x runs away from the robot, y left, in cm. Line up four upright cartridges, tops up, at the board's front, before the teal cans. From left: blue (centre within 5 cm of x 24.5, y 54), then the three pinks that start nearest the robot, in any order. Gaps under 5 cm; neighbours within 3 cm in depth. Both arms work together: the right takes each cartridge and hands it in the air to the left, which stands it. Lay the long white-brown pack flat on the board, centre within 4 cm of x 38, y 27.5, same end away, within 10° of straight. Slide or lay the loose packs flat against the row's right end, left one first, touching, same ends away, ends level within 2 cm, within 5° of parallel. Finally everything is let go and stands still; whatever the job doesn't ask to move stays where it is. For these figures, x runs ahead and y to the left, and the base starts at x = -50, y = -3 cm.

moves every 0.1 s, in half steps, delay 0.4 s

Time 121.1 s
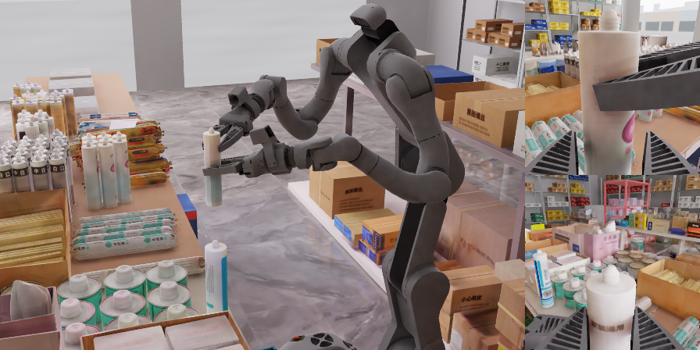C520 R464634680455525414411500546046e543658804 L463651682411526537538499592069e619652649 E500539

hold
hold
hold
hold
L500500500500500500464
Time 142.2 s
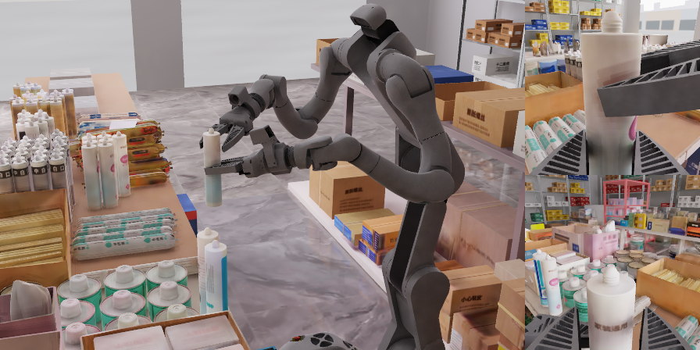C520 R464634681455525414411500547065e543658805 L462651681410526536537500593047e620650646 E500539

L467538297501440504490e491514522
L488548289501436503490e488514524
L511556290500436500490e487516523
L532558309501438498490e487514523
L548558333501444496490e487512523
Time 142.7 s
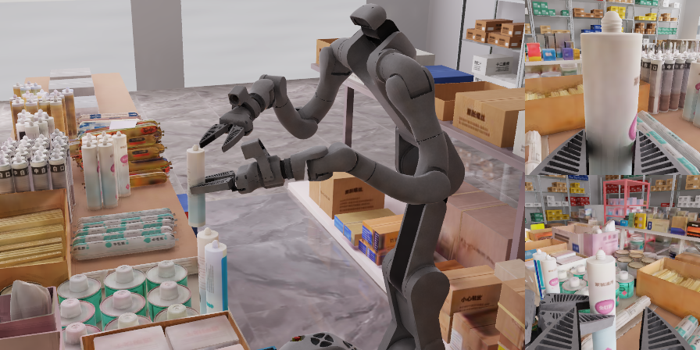C520 R464634681455525414411500547065e543658805 L452657644403523498498499600047e618653650 E500539

L552552367501454496490e490510520
L548542400499464497490e491508514
L534524437499478497490e495504509
L514510475500490500490e499502504
L505500491
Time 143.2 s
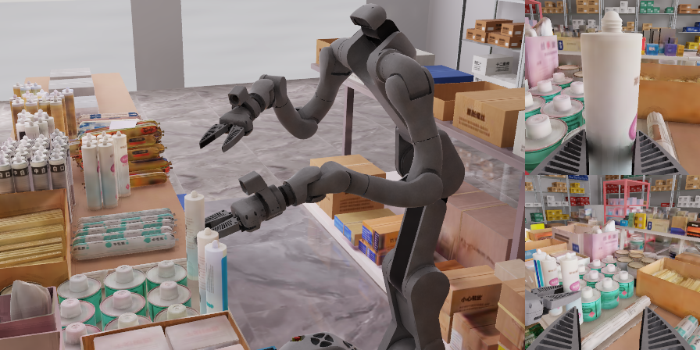C520 R464634681455525414411500547065e543658805 L461673596418525448446500584047e615656655 E500539

hold
hold
hold
R455502524498510499500e503500503
R339512595496540501500e512502502
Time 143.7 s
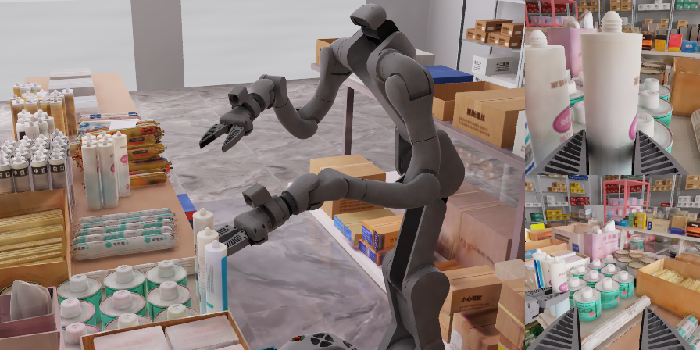C520 R464634681455525414411500547065e543658805 L464675591423525442440500580047e615657656 E500539

R227530700491572501500e525506499
R317524646492550500500e521506500
R325554701496556499500e525506499
R290578816500580500500e531508501
R368566725500554500500e525506501
R429564683503540499500e522504503
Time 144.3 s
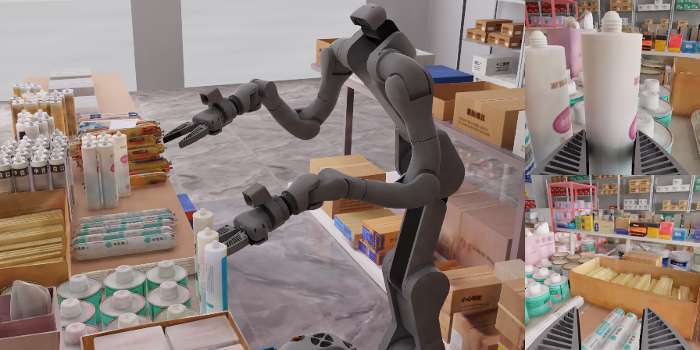C520 R426640709429524434433502574065e545658805 L464675591422525442440500580047e615657656 E500539

R442548675502536501500e516502503
R471528600502522501500e510502501
R495500515
R499488497
R497486495
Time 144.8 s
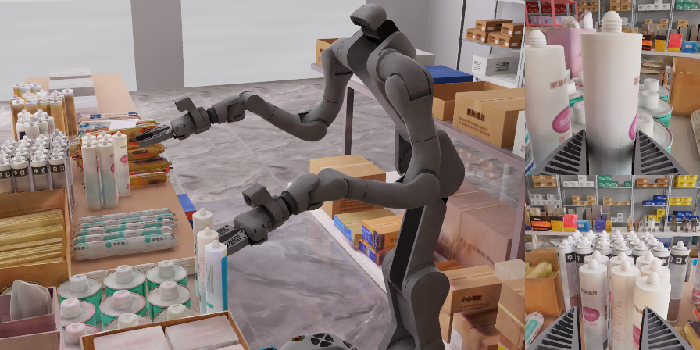C520 R393657769406526476475500597065e550660805 L464675591422525442440500580047e615657656 E500539

R497486495
R499490497
R498492499
R500494500
hold
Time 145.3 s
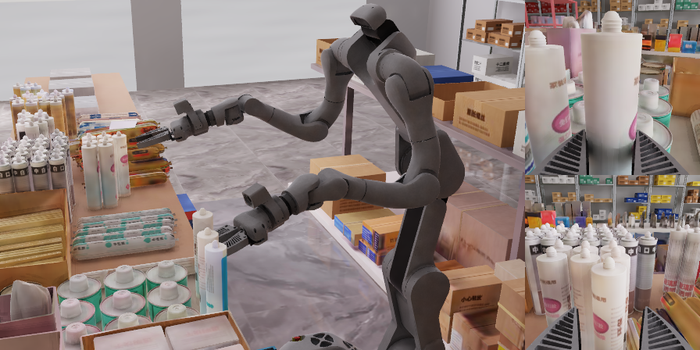C520 R393658771406526478477499597065e551660805 L464675591422525442440500580047e615657656 E500539

hold
hold
hold
R489502496500500500494 L499506497
R477504493500500500494 L497510495
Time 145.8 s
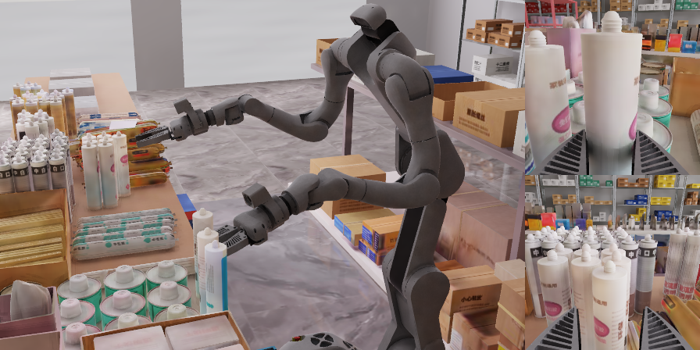C520 R393657771406525478477500597065e551660805 L464675591422525442440500580047e614657656 E500539

R473502494 L497512497
R482498497 L498506499
R485498495 L498504499
R481500494 L498502499
R479500494 L498502499
R478498495 L499502497
R481498494 L499502497
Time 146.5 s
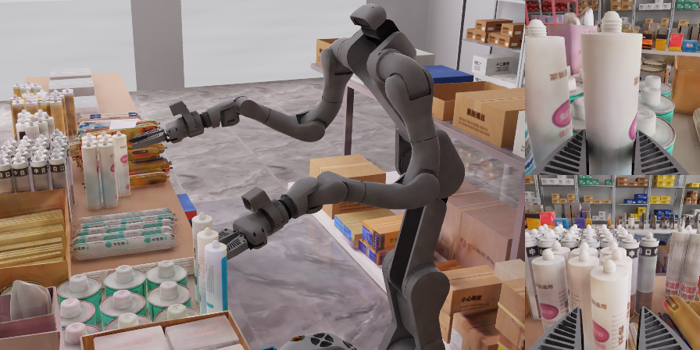C520 R388659770406525478478500597059e547659804 L463678590423525442440499580047e614657656 E500539

R485498495 L499502497
R487498496
R487498496 L500502500
R487498496 L500504500
R490496497 L500504500
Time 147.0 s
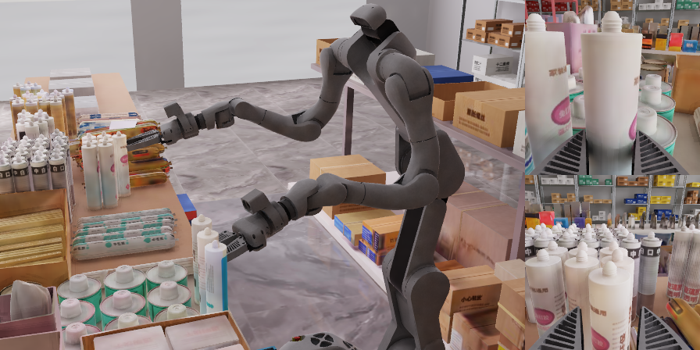C520 R384660769406525478478500597059e544659802 L463678589423525442440499580047e614657656 E500539

R492496498
R493498496 L499504502
R491498495 L499504502
R492498498
R492496498
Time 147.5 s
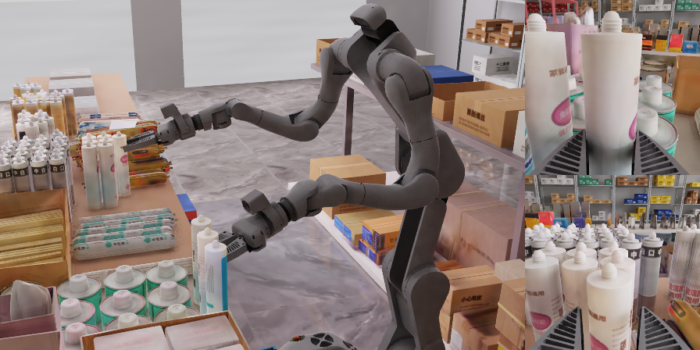C520 R381660768406525478478500597059e542658802 L463678589422525442440499580047e614657656 E500539

R493498496
R495496496
R494498498
R494498498
R495498496
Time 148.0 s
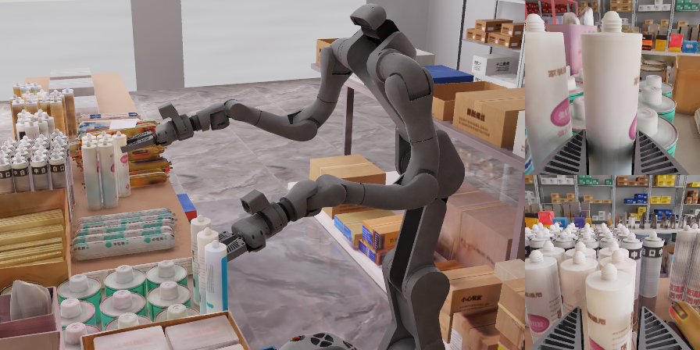C520 R380661768406525478478499597059e541658801 L463678589422525442440500580047e613657656 E500539

R495496496
R495496496
R495498496
R495498496
R493498496
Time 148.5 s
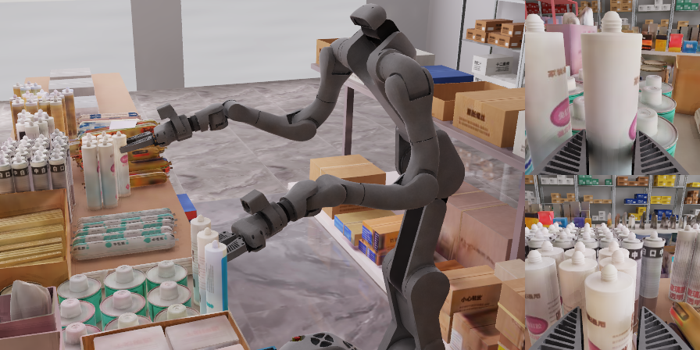C520 R378661768406525478478499597059e540657801 L463678589422525442440500580047e613657656 E500539

R495496496
R497496497
R499496497
hold
hold
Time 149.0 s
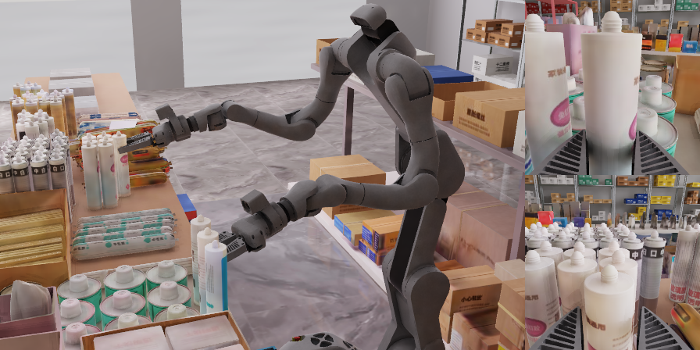C520 R377661767406525478478499597059e539657800 L462678589422525442440500580047e613657656 E500539

hold
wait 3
R500500500500500500475 L502502501501502498525
R500500500500500500475 L502502501501502498525
R502498501500500500489 L503498499500500500518
R502498501500500500489 L501492498
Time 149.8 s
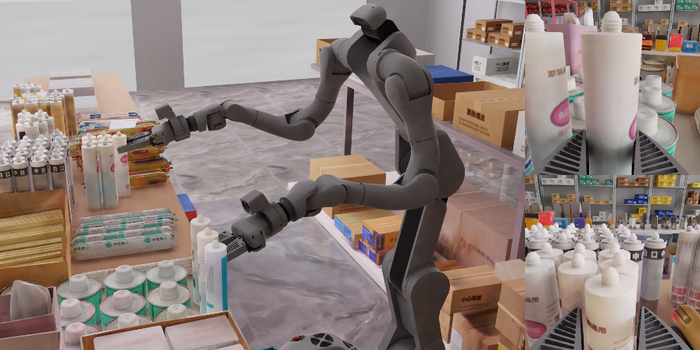C520 R377661767406525478477499597059e539657800 L462678589422525442440500580046e613657656 E500539

R502500501500500500489 L501492498
L501494498
L501494498
R504492499 L509488505
R509486499 L515482513
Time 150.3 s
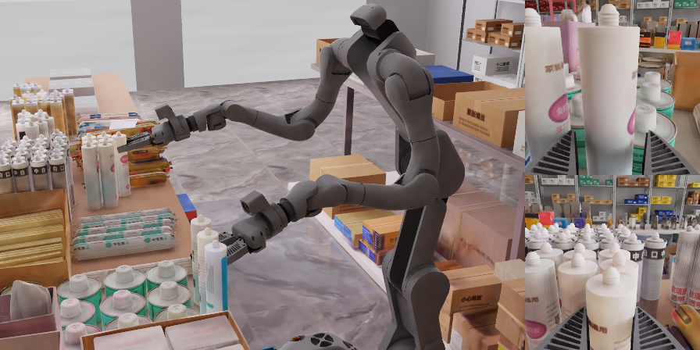C520 R377661767406525478477499597046e539657800 L463680589422526443441500581069e614657656 E500539

R512488502 L519486519
R511490504 L519488519
R511490504 L520488517
R510492503 L517490514
R510492503 L518490516
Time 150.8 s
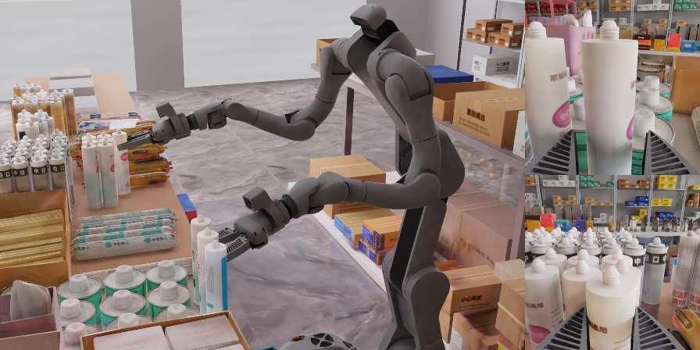C520 R378658766406524478477499597046e539657800 L465676591422525442441500580069e616657656 E500539

R511490504 L520488517
R512488502 L520486517
R512490502 L520486517
R512490502 L519486519
R510492503 L516490515
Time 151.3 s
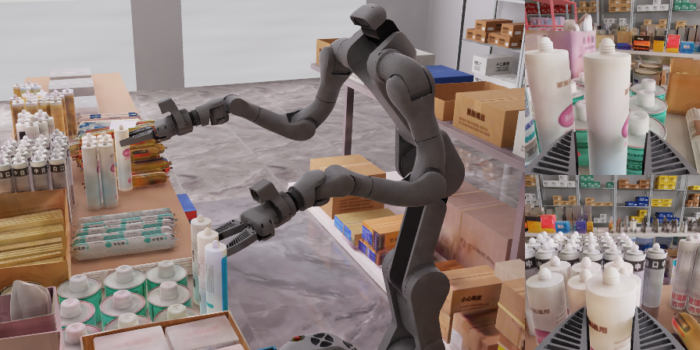C520 R380654766406524478477499597046e539657801 L469672595422525442441500580069e620656658 E500539

R507498504 L510498509
R503504505 L503502503
R503506505
R503506503
R503506503
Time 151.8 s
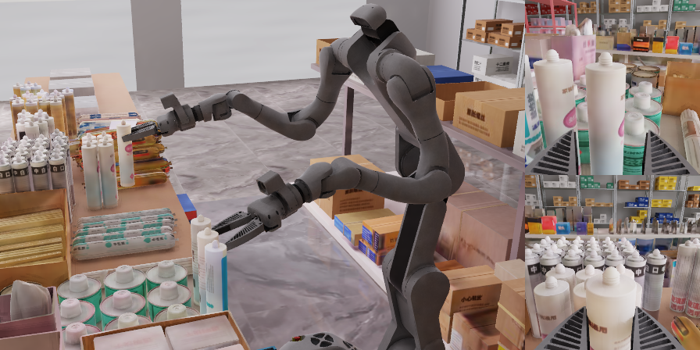C520 R382651766406524478477499597046e539657801 L473669598422525443441500580069e623656660 E500539

R501506503
R501504503
hold
hold
hold
L493496510500504500500e501498498
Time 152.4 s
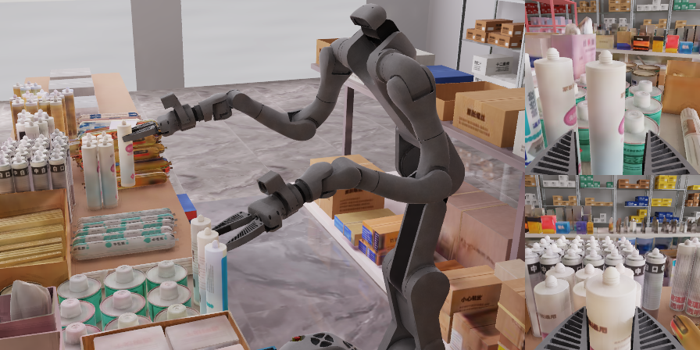C520 R382651766406525478477499597046e540657801 L473670599422526443441500581069e624656659 E500539

L474484536499516502500e500498492
L450470575499530504500e499494483
L435458608499542504500e495492475
L433452643499554504500e493490469
L442450668499560504500e494486465
L462454683497562501500e493484462
L485458692498564499500e492484464
L507464688499564497500e492484466
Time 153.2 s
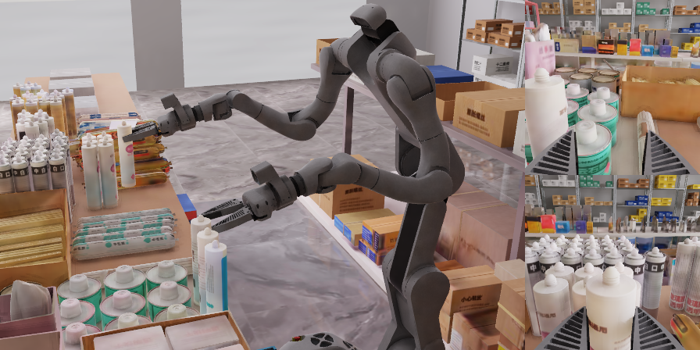C520 R382652766406525478477499597046e540657801 L460662621408523468467499594069e623654656 E500539

L526472667499556497500e493484469
L535480636497546497500e494486473
L535488603497536497500e496488480
L524494564499522497500e496492486
L511498524501508498500e498496493
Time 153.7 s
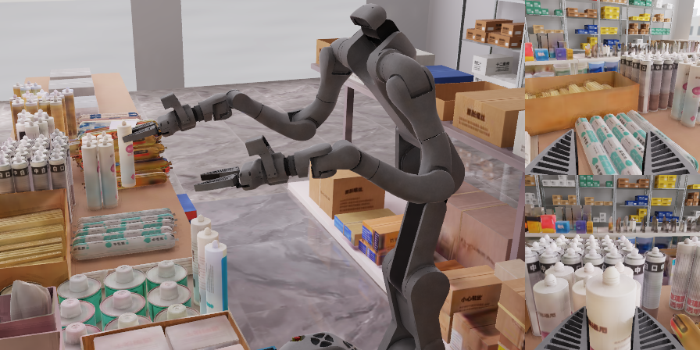C520 R382652766406525478477499597046e540657801 L458653668405524521521499598069e621651648 E500539

L505500510
L503500505
hold
hold
R511490470497492501490e501500503
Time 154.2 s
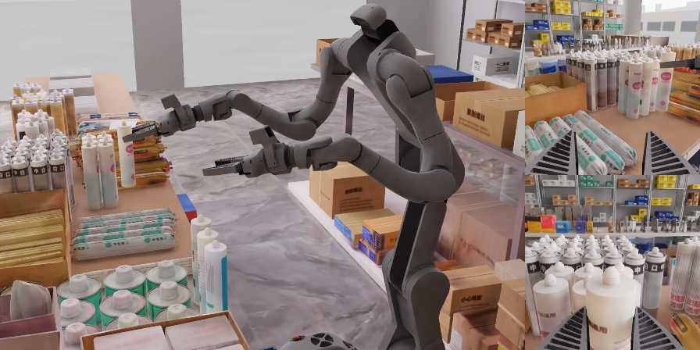C520 R382652766406525478477499597046e540657801 L463651682410526536537499593069e620649644 E500539

R546470393497476501490e506500502
R602444293499454504490e508502502
R666430225499434504490e509502505
R617452331499458502490e505500504
R651458335499454502490e507502504
R729454288501438503490e510502507
R678466344500452500490e507502504
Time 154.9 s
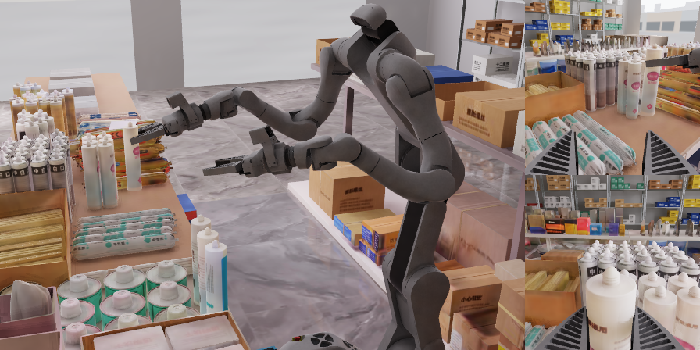C520 R402643730416524451450501587046e541658801 L463651682411526537538499593069e620649644 E500539

R660476396503460503490e505500506
R688480395503456503490e506502506
R668480412502462501490e507502504
R565494472502486501490e502500501
R514496494
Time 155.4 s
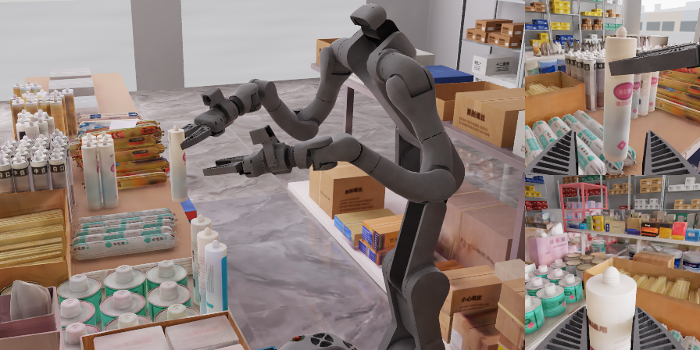C520 R442636692441524423421500561046e543658802 L463651682411526537538499593069e621649644 E500539

R503494499
R500494500
R500494500
R500494500
R500494500
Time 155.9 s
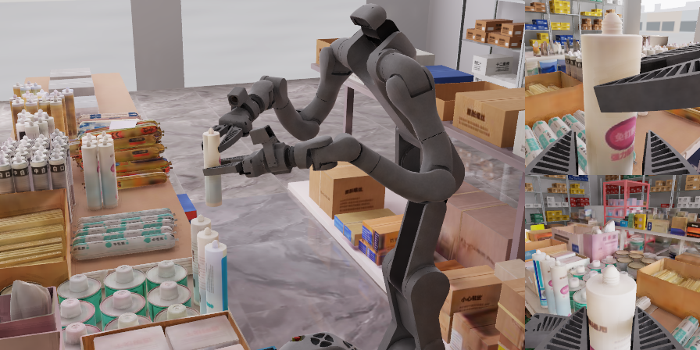C520 R464634680455525414411500546046e544659802 L463651682411526537538499593069e621649644 E500539

R500496500
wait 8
L500500500500500500464
L500500500500500500464
L501500498500500500482
L500500500500502500488
L500498500500502500488
L500498500500500500488
hold
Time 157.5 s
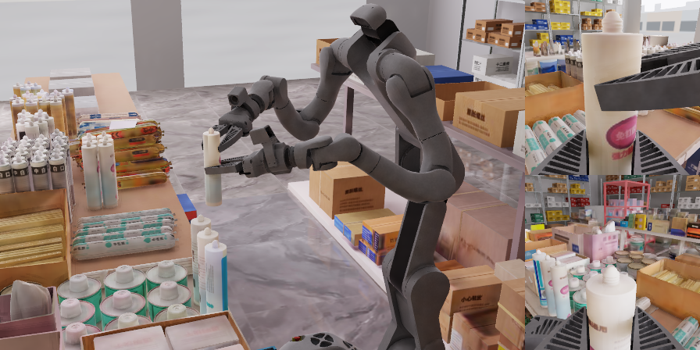C520 R464634680455525414411500546046e544659803 L463651682411526537538499593046e620649644 E500539

hold
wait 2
R500498500500500500521
R500498500500500500521
R502500501500500500516
R502504501 L500496500
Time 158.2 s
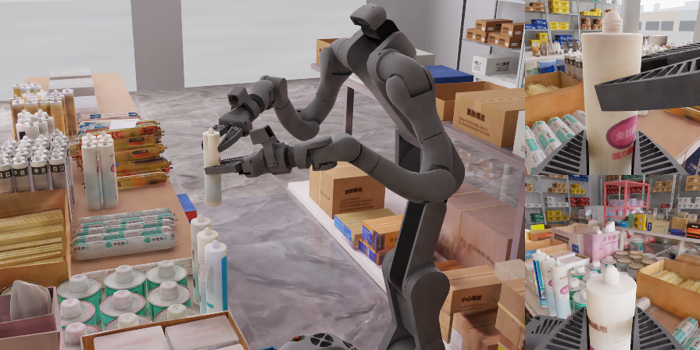C520 R464634680455525414411500546046e544658803 L463651682411526537538499592046e620649644 E500539

R502506501 L500496500
R502506501 L500494500
R501504503 L498496499
R501504503
R501504503
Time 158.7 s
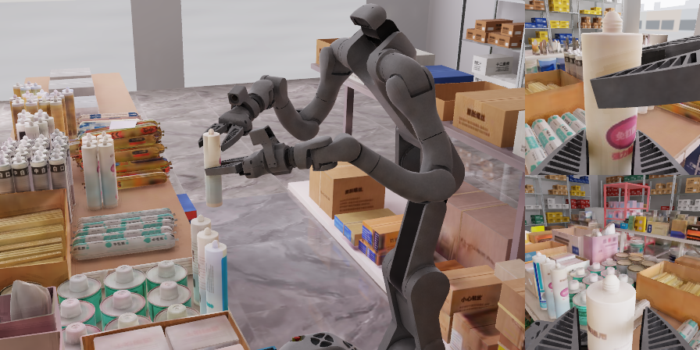C520 R464633680455524414411500546065e544658803 L463652682411526537538499592046e620649644 E500539

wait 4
L496500492499498502490e502500501
L485502472499490502490e501502504
L473508444499478502490e497508510
L462512419499470502490e495512515
L459514397501462503490e492514520
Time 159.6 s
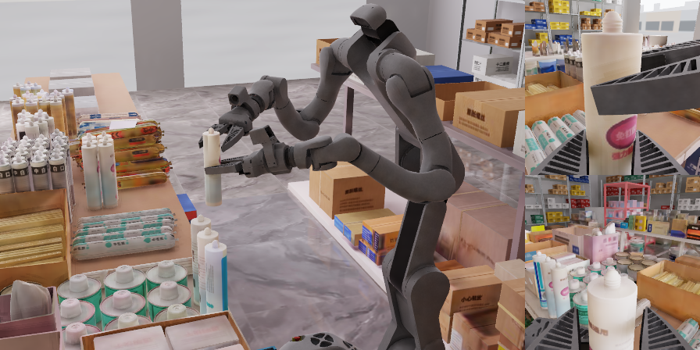C520 R464633680455524414411500546065e544659803 L462651682410525537538499593046e620649645 E500539

L462516379501456504490e491516522
L471522370501452503490e490516526
L484528363502448501490e487518527
L496530363502448501490e487518529
L511532369500448500490e487516529
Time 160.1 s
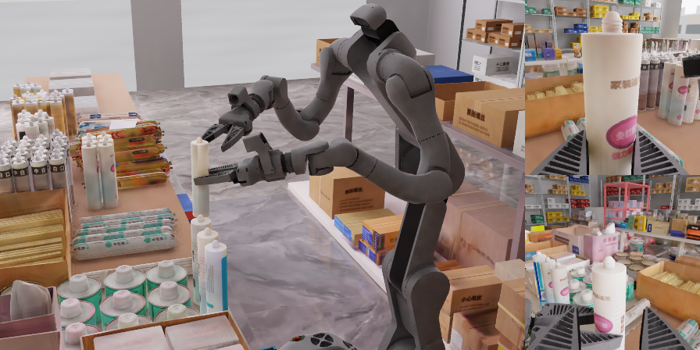C520 R464633680455524414411500546065e544659803 L453654660403523509510500600046e618652648 E500539

L525534380501450498490e487514527
L534532395501456498490e490514526
L538530411501460498490e490512524
L538528430501466498490e492510520
L530518451501476498490e493506515
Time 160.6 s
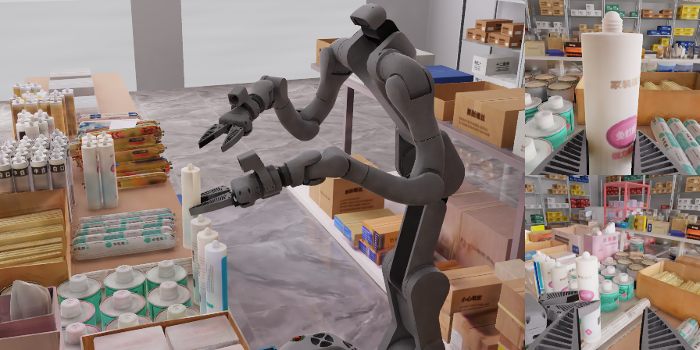C520 R464633680455524414411500546065e544659803 L454663625409524465464499593046e616656655 E500539

L520510470499486497490e495504509
L507502490e499502504
hold
hold
hold
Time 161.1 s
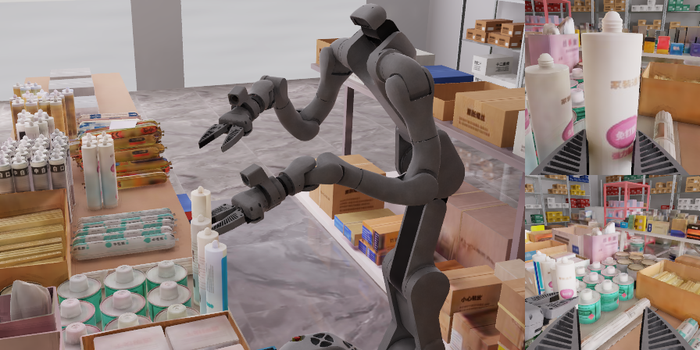C520 R464633680455524414411500546065e544659803 L462669609422526443441499581046e613658659 E500539

hold
hold
hold
L497508497
L494514494
L491512495
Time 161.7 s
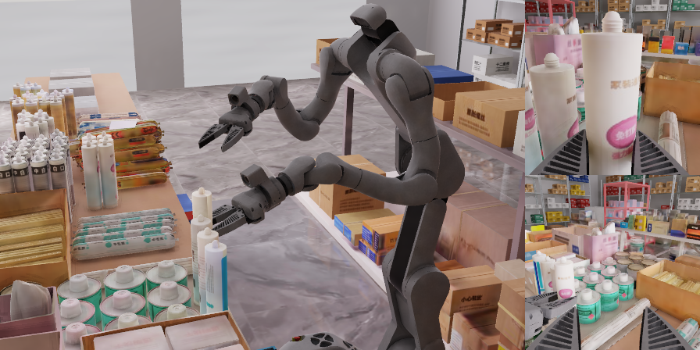C520 R464633680455524414411500546065e544659803 L462669609422526442440499580046e613658659 E500539

L491510495
L491508495
L491508495
L492504498
L494504498
L496504499
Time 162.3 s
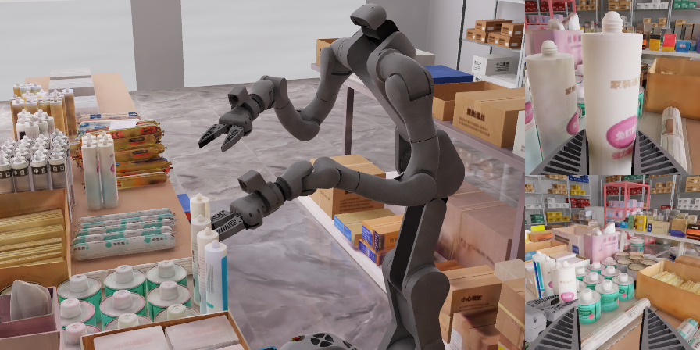C520 R464633680455524414411500546065e544659803 L461673607423526442440500580046e612658659 E500539

L496504499
L496504501
L496504501
L496502499
L496502499
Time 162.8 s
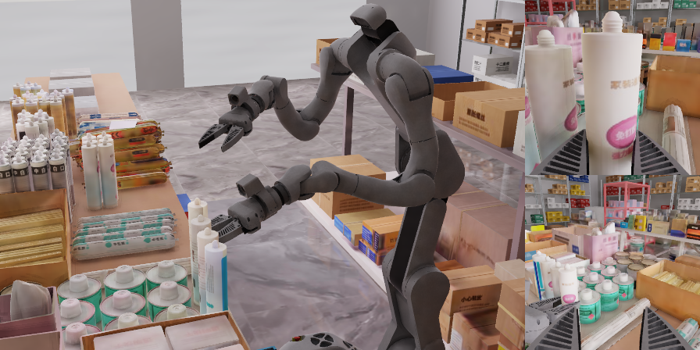C520 R464633680455524414411500546065e544659803 L459675607423526442440500580046e611658659 E500539

L496500499
L496500501
L496500501
L498500499
L498500499
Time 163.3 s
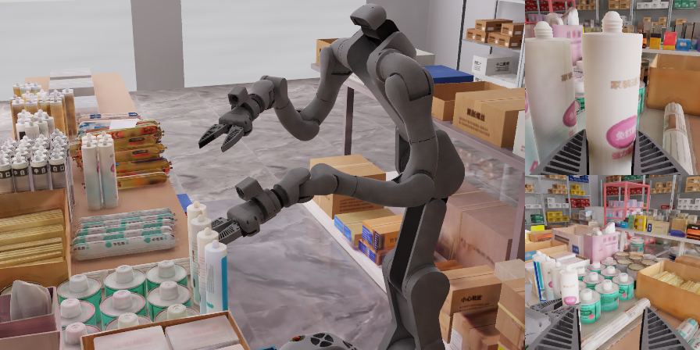C520 R464633680455524414411500546065e544659803 L459677606423526442440500580046e611658659 E500539

L498502499
L496502499
L496500501
L497500501
L497502501
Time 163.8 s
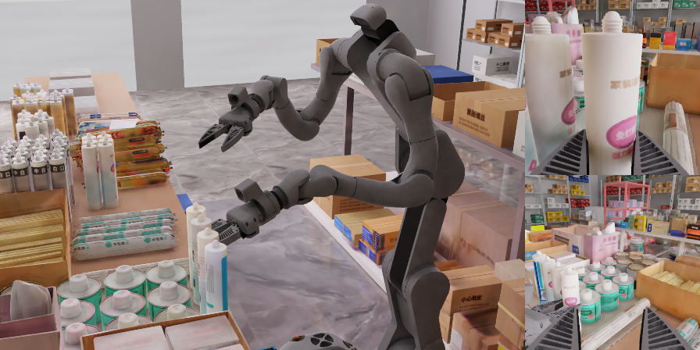C520 R464633680455524414411500546065e544659803 L458678606423526442440500580046e611658659 E500539

L497504501
hold
hold
hold
hold
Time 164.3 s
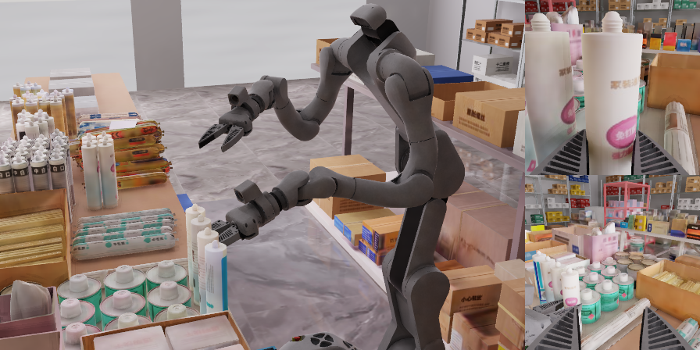C520 R464633680455524414411500546065e544659803 L458679606423525442440500580046e610658659 E500539

hold
hold
L501502503502500501526
L501502503502500501526
L502502501500500500519
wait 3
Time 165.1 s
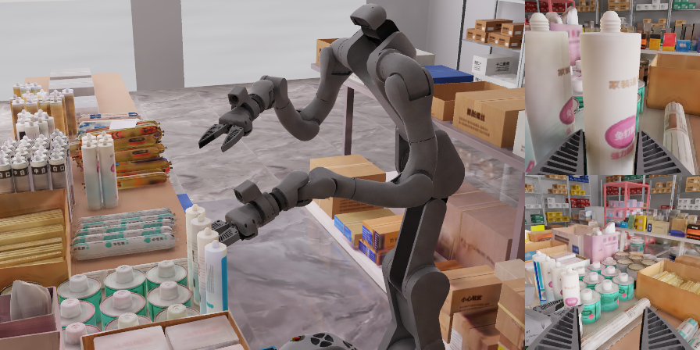C520 R464633680455524414411500546066e544659803 L458679606422525442440499580067e610658659 E500539

hold
L506490506
L515484513
L520482517
L520484517
L519484519
L519484519
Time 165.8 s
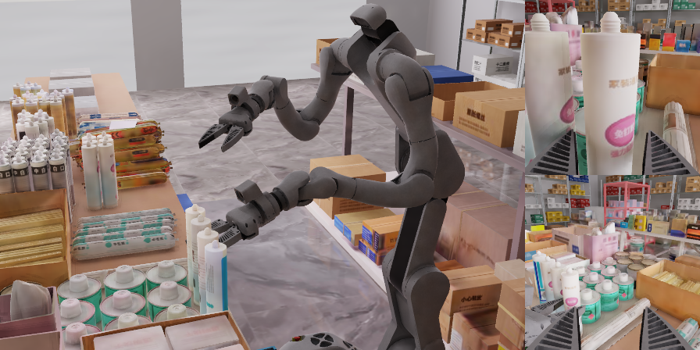C520 R464633680455524414411500546066e544659803 L459677607422525442440499580070e612658659 E500539

L513490512
L514490510
L519486514
L521484519
L521486519
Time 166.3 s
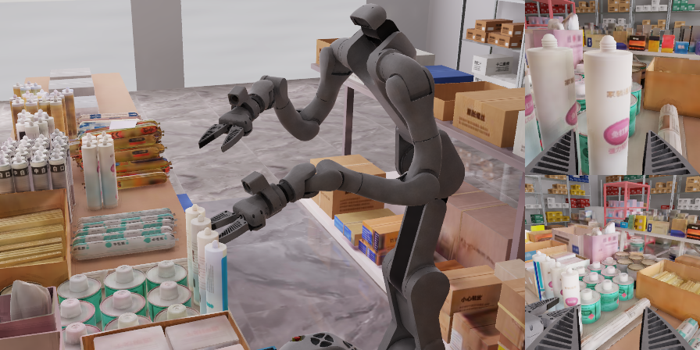C520 R464633680455524414411500546066e544659803 L463674611422525442440500580070e615658661 E500539

L520484517
L520484517
L514490510
L507496504
hold
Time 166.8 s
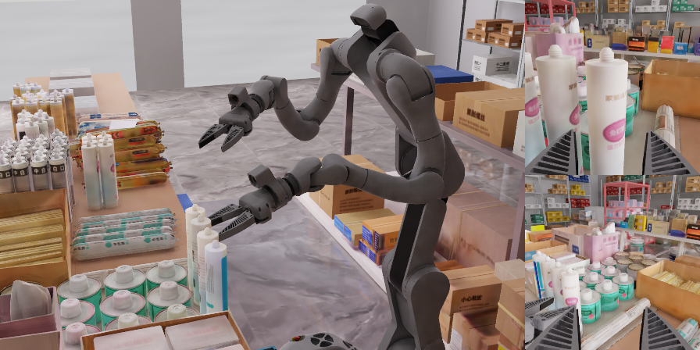C520 R464633680455524414411500546066e544659803 L467670614422525442440499580070e619658662 E500539

hold
hold
hold
hold
hold
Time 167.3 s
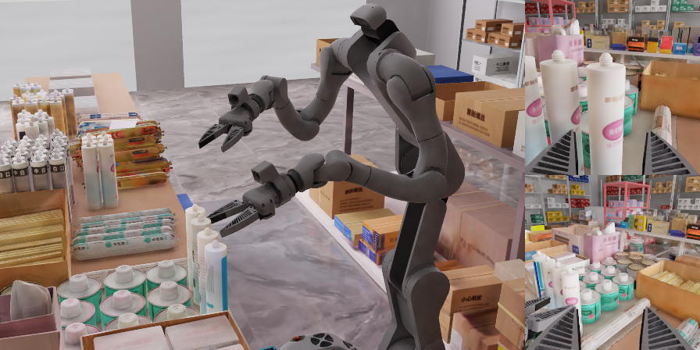C520 R464633680455524414411500546066e544659803 L469669616422525442440499580070e620658663 E500539

hold
hold
hold
hold
hold
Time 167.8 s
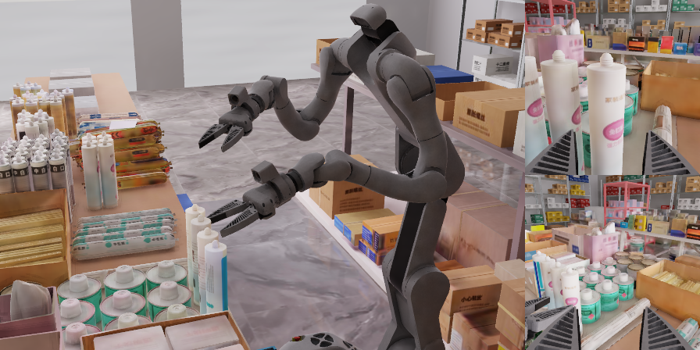C520 R464633680455524414411500546066e544659803 L469669616422525442440500580070e620658663 E500539

hold
hold
